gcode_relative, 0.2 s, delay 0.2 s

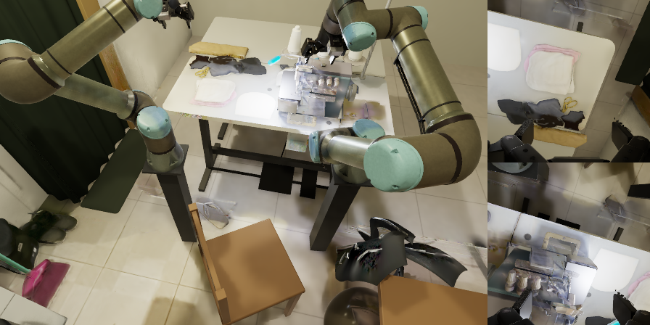R 205 -199 360, 33 8 -94, -14 99 4, 88. L 325 335 409, 42 -3 -90, -6 100 -6, 88. Camera -765 -1 959, 63 5 -78, 8 -100 0

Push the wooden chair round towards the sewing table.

T1 G91 G1 X-8.7 Y6.1 Z-3.0 A0.0 B0.3 C0.3 S87.6
T2 G91 G1 X-3.9 Y-7.4 Z-2.4 A-0.4 B0.7 C0.6 S87.6
